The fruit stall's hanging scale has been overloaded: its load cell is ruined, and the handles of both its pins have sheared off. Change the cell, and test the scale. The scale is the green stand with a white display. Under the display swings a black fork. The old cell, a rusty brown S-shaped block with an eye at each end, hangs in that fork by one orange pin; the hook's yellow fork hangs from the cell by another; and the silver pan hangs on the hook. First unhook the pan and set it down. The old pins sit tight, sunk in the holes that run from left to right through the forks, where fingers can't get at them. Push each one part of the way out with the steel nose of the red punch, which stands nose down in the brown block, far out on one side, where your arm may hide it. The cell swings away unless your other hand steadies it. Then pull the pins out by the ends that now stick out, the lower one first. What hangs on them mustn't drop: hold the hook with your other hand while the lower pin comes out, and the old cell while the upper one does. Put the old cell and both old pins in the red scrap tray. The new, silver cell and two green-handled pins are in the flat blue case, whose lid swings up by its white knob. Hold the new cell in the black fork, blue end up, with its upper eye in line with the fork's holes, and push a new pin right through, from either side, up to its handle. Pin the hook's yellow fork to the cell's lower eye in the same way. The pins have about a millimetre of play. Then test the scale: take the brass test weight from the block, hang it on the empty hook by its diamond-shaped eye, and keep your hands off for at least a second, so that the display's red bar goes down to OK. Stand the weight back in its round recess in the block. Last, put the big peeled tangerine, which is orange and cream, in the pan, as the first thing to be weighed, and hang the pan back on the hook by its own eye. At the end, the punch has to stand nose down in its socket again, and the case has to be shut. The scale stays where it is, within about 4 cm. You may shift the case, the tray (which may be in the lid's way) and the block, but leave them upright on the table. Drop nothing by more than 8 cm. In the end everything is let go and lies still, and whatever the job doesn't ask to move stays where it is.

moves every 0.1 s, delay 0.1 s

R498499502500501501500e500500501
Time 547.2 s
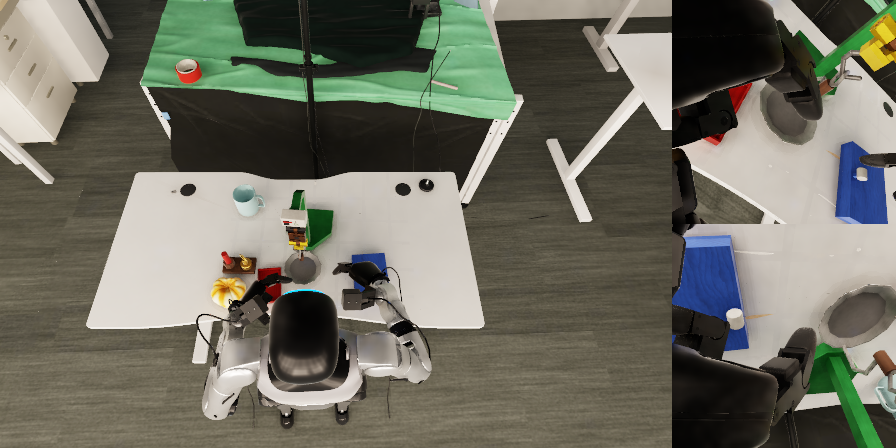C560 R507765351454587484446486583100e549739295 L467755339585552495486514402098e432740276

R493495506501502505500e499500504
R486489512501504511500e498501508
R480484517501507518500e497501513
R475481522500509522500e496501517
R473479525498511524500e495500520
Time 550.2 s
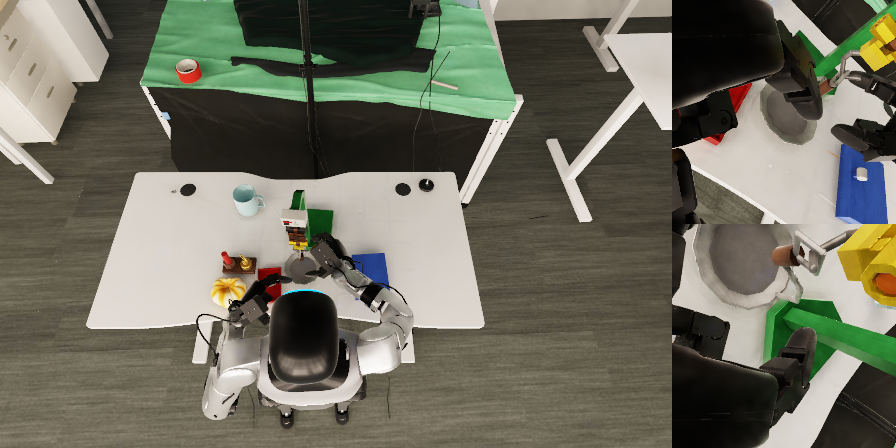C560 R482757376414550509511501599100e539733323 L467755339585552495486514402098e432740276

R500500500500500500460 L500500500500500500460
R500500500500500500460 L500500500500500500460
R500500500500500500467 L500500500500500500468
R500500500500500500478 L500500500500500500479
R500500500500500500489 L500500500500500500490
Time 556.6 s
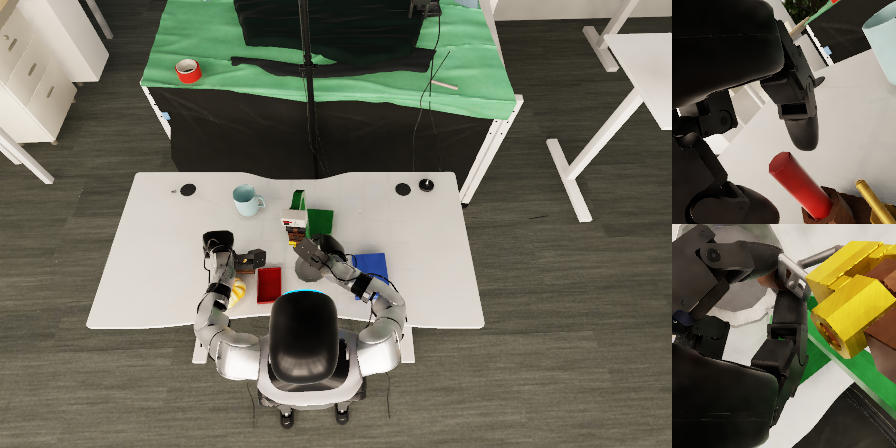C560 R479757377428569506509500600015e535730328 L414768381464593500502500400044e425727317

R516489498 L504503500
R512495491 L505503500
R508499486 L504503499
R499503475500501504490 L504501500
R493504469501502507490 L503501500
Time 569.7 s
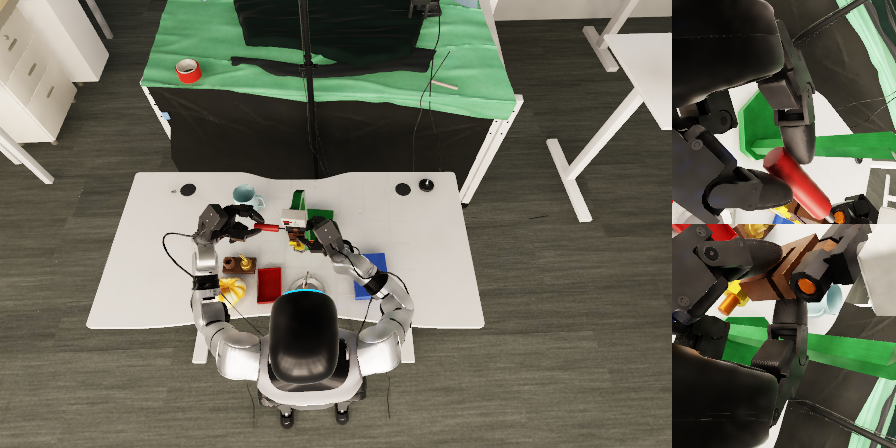C560 R477727377404527509510501600018e539728328 L451719378593534488487500401017e425724319

L494498503500497499490
L494498502
L496497501
L498498501
hold
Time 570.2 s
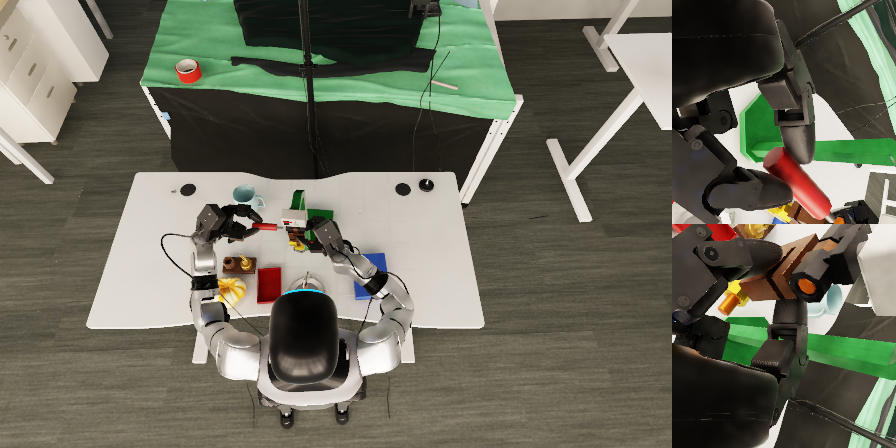C560 R477727377404527509509501600018e539728328 L449719378594533490489500401017e424724319

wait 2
L502498500500499501490
L504497500500499503490
L507497500
L509499500
L507501500
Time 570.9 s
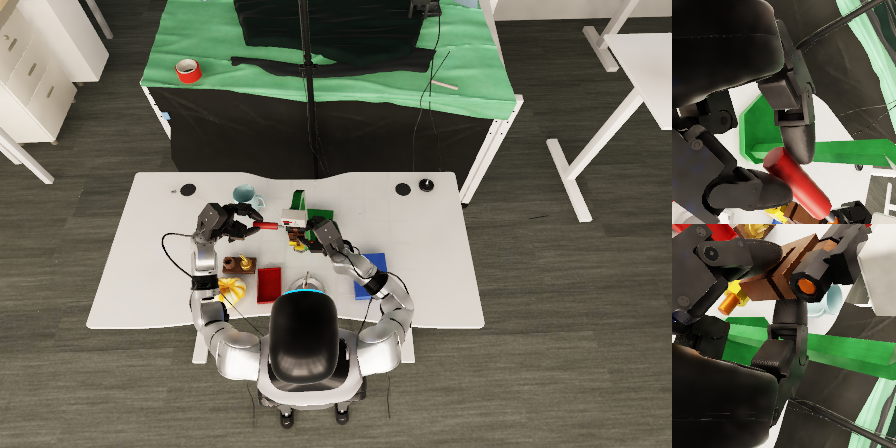C560 R477727377404527509509501600018e539728328 L450717378593534491491500400017e424724319

L508502499
L509502499
L508502499
L510502499
L512502498
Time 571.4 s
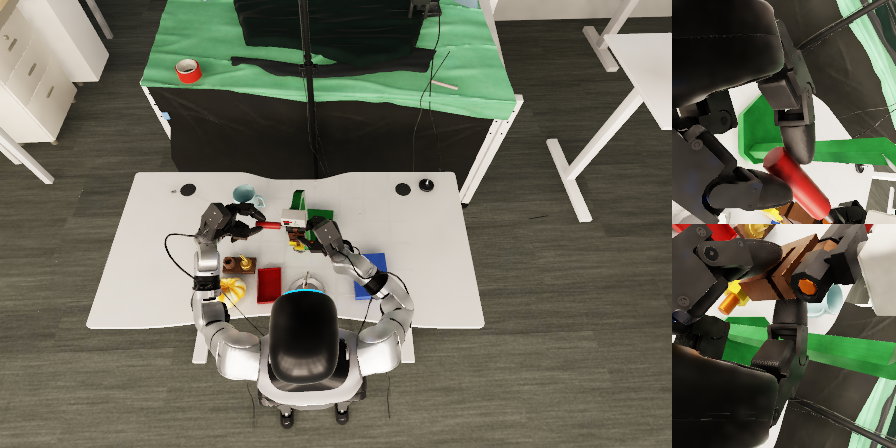C560 R477727377404527509510501600018e539728328 L452717379593535493493500400017e425724319

L512502498
L500500500500500500490
L500500500
hold
hold
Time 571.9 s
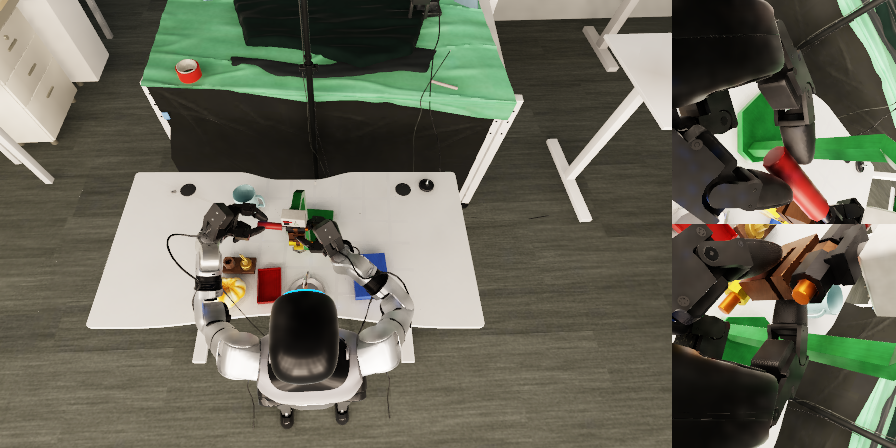C560 R477727376404527509509501600018e539728328 L453717378593535493493499400017e425724320

hold
hold
hold
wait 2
L493502501501501499490
L488503501501501497490
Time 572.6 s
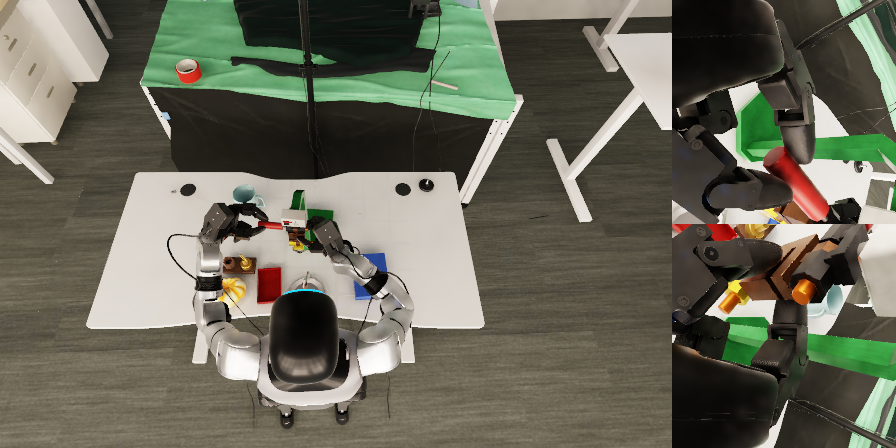C560 R477727376404527509509501600018e539728328 L454717378593535493493500400017e425725320

L484503502500501497490
L485503502500500498490
L487502501500501498490
L491500500
L497499500
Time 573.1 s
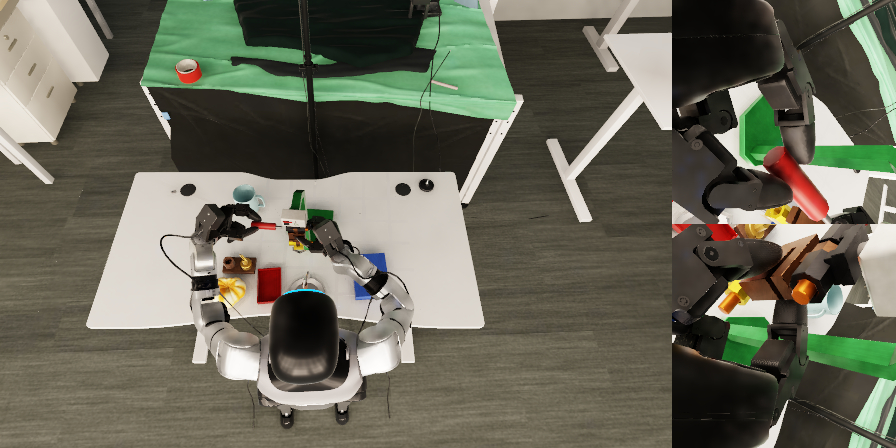C560 R477727376404527509509501600018e539728328 L448719379594532492492500400017e424724319

L503498499
L507498499
L506498499
L503500499
hold
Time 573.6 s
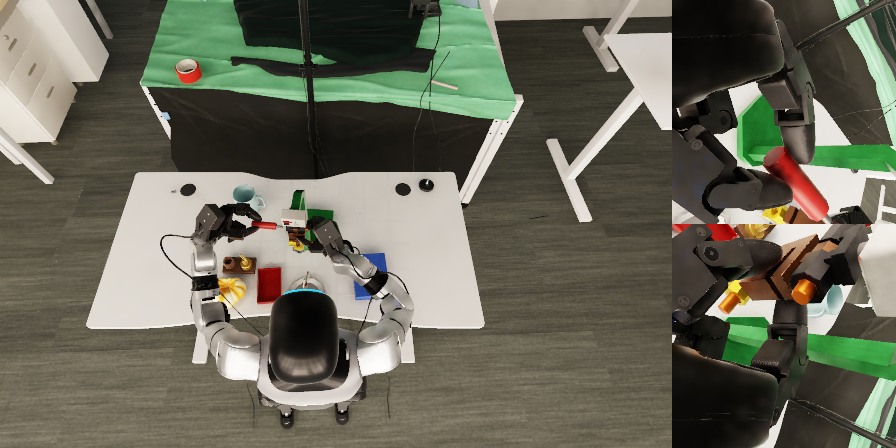C560 R477727376404527509509501600018e539728328 L449718379594532493492501400017e425724319

hold
hold
hold
hold
hold
hold
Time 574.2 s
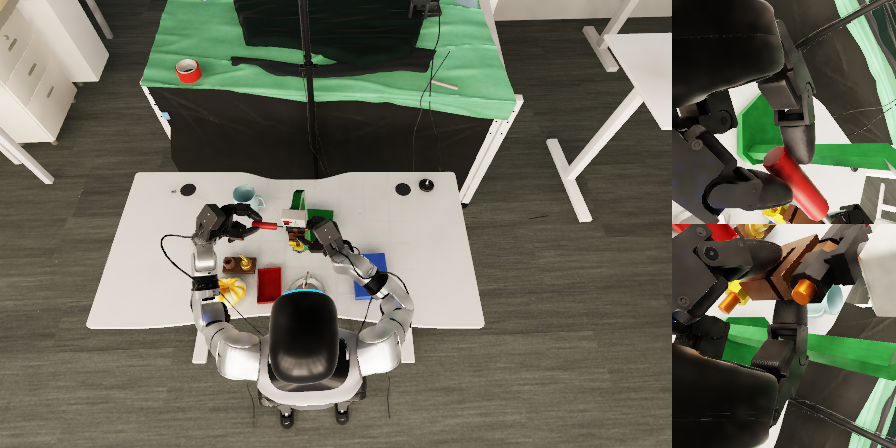C560 R477727376404527509509501600018e539728328 L449718379595531492491501400017e425724319

hold
L503500499499499499490
L505500498
L508500498
L508500499
L506500500
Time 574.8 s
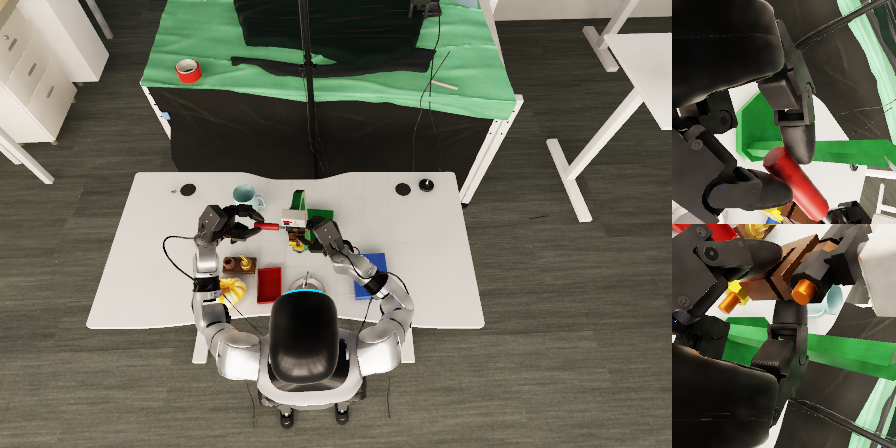C560 R477727376404527509509501600018e539728328 L451718378595531493492500400017e425725319

L506500499
L507500499
L507500499
L507500500
L508501499
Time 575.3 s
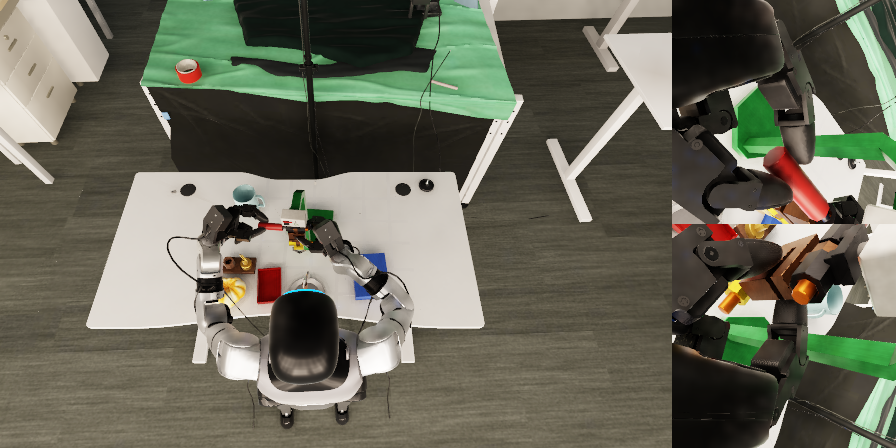C560 R477727376404527509509501600018e539728328 L454718378595531493492500400017e426726319

L508501499
L509501499
L509500499
L508500499
L506500499
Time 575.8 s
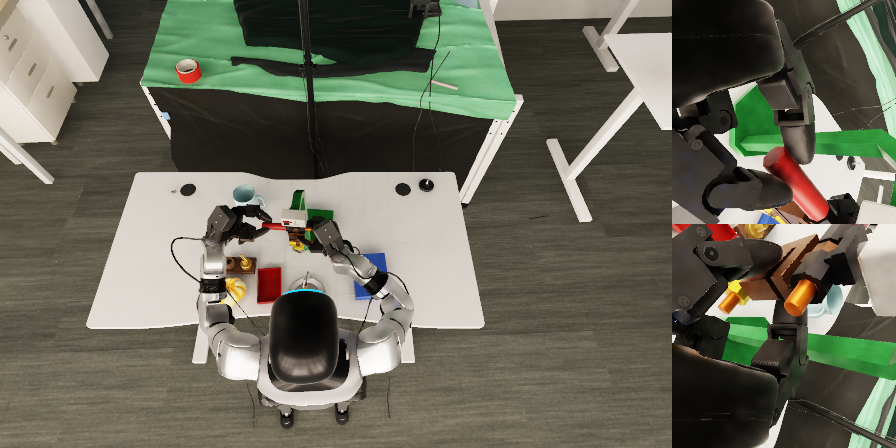C560 R477727377404527509510501600018e539728328 L456718378595531494494500400017e427727319

L505500499
L505500499
L505500499
L505500499
L505500499
L505500499
L505500499
R500500499500500500524 L505500499
R500500500500500500524 L505500499
R515500498499499498518 L495501500500501499490
